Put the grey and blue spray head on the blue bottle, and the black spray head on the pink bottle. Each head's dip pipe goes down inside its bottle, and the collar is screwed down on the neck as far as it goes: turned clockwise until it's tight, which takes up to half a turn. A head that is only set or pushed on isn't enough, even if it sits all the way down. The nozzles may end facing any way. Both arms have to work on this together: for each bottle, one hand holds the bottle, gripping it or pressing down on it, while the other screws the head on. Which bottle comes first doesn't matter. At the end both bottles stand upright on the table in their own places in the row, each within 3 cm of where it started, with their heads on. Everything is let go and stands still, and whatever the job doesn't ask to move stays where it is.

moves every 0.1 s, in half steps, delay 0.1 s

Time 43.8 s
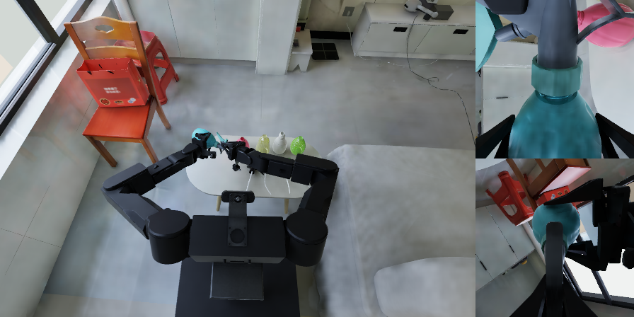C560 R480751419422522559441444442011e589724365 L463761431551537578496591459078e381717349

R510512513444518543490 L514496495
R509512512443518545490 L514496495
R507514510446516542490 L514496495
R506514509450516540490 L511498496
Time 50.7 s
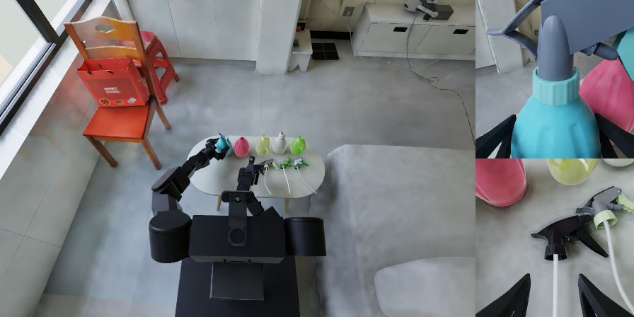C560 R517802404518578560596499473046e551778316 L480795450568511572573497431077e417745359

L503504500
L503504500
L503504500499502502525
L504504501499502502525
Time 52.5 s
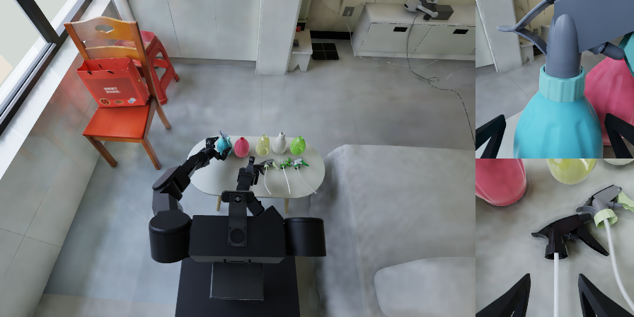C560 R516803404516579560596501474047e553777318 L481795450569512571572498430100e416745360

R516528522501494498500 L478498473
R514540528501494498500 L464500455
R520540530500502497500 L436510436
R516542525495506496500e499492524 L431514425
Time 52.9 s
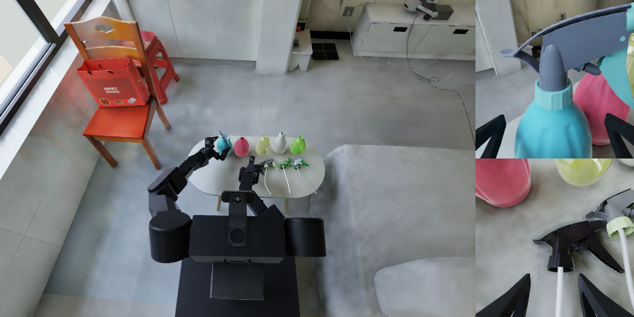C560 R518809409514577562597500477047e554776320 L477792445570512571571500430100e409744355

R504530518496504499500e498492526 L433494429
R501518516 L436474439
R496510505 L434458452
R494506498 L429454458
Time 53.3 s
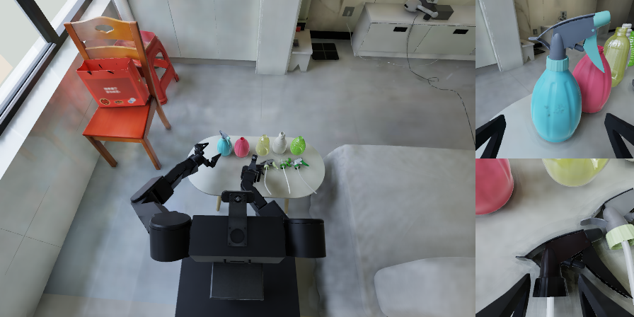C560 R521813412517578560597499474047e554775323 L464788435570512571571499430100e395743345

R492500497 L445466466
R493500500 L463480472
R493500500e504496508 L486500479
R491500498e504496508 L495510484
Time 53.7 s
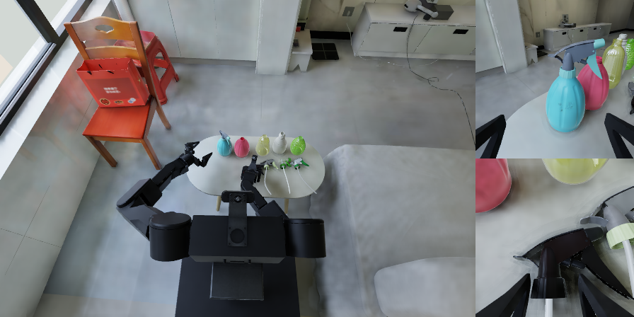C560 R520814412516579560597500474047e554775323 L456781432570511571571500430100e387739340

R499496502 L493514487
L491514488
L491514488
L492512491
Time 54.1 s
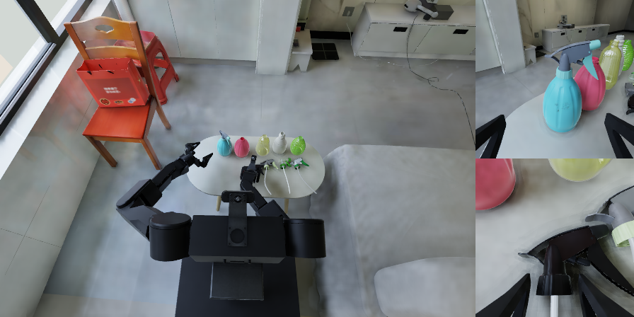C560 R520814412516579560597500475047e555775324 L456782431570512571571498430100e386739339

L492504497
hold
hold
hold
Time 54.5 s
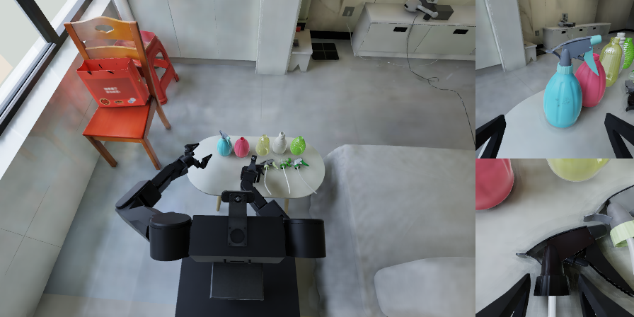C560 R520814412516579560597500475047e555775324 L456782430569512571572498430100e386739339

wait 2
R499498502500502500468 L505496494511502506500
R499498502500502500468 L511490488520506510500
R494498501499500502481 L524482475535514519492
R496498499499500502486 L533474467551520529492
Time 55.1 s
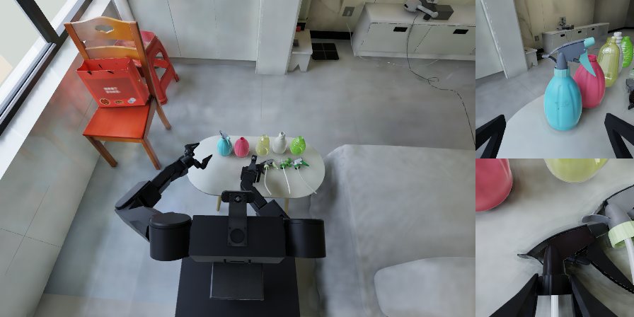C560 R520813412516578560597500474030e556775324 L457779429571506570568516429096e385739338

R495464496504494501486 L540474460553524530489
R493432492506486502486 L542474459553524530494
R493412492515472504490e564492498 L539470462554522531491
R493414492520462503490e579490492 L538464466556522532494
